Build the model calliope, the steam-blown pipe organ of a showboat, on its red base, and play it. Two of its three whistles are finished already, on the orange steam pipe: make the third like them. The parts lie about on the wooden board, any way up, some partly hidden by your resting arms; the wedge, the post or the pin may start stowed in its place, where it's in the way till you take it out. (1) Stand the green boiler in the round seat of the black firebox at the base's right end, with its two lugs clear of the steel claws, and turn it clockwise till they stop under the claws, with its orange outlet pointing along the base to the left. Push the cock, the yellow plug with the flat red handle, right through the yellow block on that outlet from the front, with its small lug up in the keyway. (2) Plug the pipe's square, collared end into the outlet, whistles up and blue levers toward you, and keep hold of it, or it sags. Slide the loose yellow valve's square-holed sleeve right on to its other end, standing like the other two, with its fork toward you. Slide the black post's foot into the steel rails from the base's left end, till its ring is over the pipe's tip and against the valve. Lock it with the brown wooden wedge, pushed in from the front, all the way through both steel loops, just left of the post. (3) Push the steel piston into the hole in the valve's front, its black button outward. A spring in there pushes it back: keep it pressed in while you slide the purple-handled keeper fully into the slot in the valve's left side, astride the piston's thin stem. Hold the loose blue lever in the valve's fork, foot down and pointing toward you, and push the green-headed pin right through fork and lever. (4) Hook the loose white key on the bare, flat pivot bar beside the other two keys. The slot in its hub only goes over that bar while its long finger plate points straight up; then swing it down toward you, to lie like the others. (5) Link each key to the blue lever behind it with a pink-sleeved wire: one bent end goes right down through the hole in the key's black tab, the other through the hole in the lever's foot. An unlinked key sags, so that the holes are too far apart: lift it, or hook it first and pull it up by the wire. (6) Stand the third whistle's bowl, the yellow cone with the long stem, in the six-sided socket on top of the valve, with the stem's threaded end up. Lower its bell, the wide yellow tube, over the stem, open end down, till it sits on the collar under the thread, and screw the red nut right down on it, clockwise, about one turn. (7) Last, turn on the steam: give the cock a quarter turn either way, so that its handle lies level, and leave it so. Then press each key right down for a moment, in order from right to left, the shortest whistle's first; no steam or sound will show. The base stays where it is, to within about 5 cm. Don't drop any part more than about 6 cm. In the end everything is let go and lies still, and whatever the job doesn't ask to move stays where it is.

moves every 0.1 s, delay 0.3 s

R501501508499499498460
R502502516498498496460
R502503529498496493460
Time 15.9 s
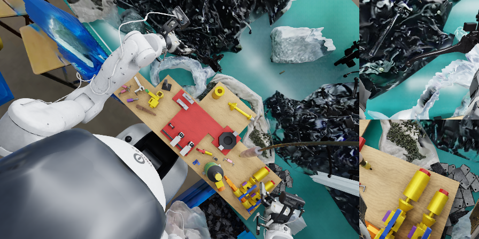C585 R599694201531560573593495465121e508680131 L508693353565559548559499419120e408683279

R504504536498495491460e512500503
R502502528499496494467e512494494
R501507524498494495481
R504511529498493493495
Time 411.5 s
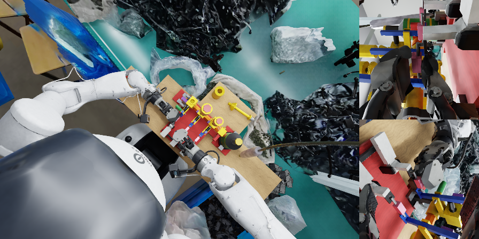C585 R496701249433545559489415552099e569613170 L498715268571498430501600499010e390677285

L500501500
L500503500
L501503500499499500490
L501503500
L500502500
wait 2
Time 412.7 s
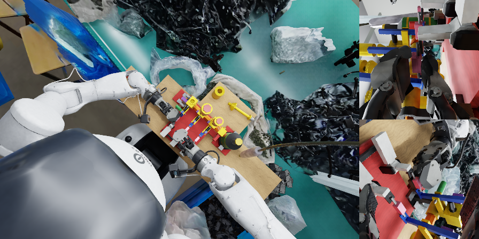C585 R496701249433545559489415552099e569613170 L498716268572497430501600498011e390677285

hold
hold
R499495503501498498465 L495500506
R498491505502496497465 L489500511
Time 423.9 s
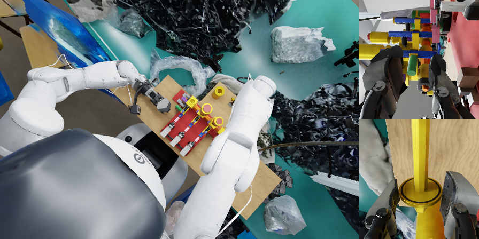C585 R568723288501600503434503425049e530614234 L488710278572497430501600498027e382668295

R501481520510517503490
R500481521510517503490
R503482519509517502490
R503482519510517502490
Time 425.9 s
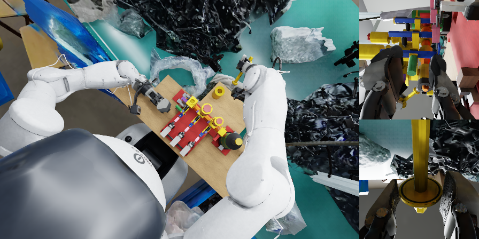C585 R569692326510581558409484537049e542603224 L488710278572497430501600498027e382668295

R478495511501513514490
R476495510499514514490
R471496508498513514490
R469497508497513514490 Le500497504
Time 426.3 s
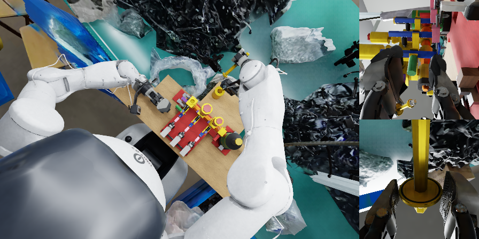C585 R563690330506580559423466554049e543604224 L488710278572497430501600498027e382668295

R466498506496513513490 Le500497504
R464499505495513513490
R461500502494512512490
R461500500493512511490
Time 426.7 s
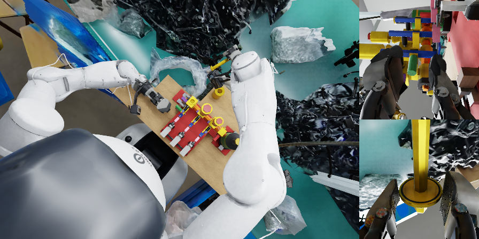C585 R552689333502584554444456570049e540606226 L488710278572497431501600498027e383668295

R472499500495507507490
R473498500496507506490
R470499497495510507490
R467500497496508507490
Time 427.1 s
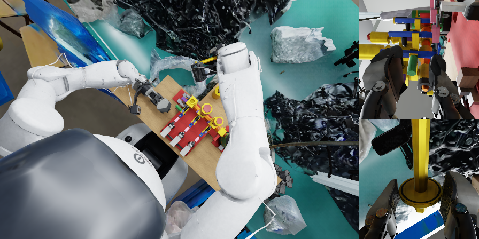C585 R538690332497589546464456583049e537607229 L488710278572497430501600498027e383667296

R467501494495508507490
R465500492494509508490
R465499493495508508490
R467499491496508508490
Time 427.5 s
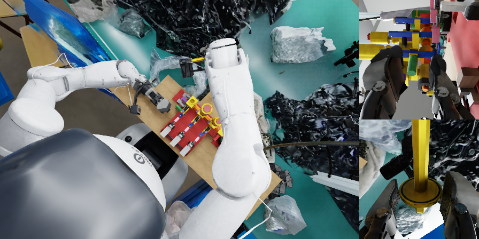C585 R528690331495591540480460589049e535607230 L488710278572497430501600498027e383667296

R466499488496509509490
R467498489497508508490
R469496487497508508490
R468495484497509510490
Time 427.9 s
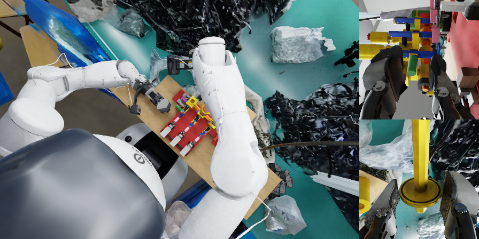C585 R515690327489593534497465594049e534607231 L488710278572497430501600498027e383667296

R472496485498507510490
R473495483498507510490
R472494480498508512490
R476494483499506510490
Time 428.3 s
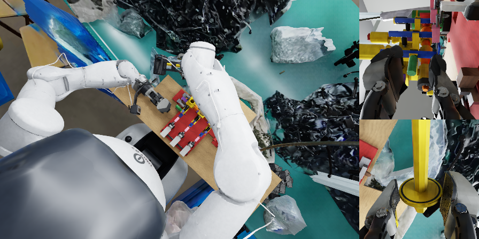C585 R502690321481593532513470595049e536605229 L488710278572497430501600498027e383667296

R479493480499506511490
R476491476499507515490e525508481
R482493481500504511490e522510484
R483493479500504513490
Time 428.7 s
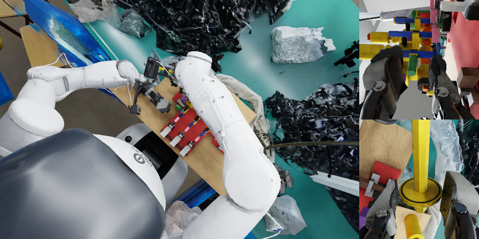C585 R493688314470590532527476593049e540604225 L488710278572497430501600498027e383667296

R482491473500506517490
R488494480500504512490
R491493480500503512490
R489489475500505516490
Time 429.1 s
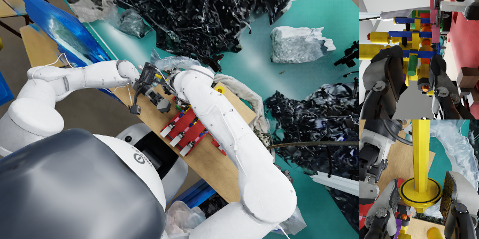C585 R485685305457583535539482590049e549606219 L488710278572497430501600498027e383667296

R492489469499506519490
R493489470500506519490e525525462
R498489472500507519490e523528460
R499489472499507520490
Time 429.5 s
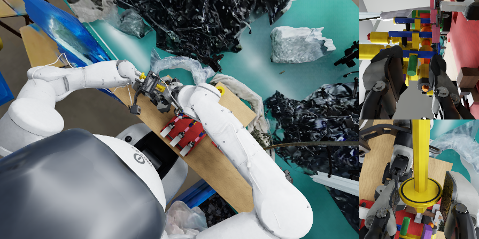C585 R482682296443573538547492588049e557610208 L488710278572497430501600498027e383667296

R502490474499508519490 L500495501498500502500
R504490476499508519490 L501490502497500504500
R506492476499508519490 L502483502494501507500
R508493477499509518490 L503478503492501509500
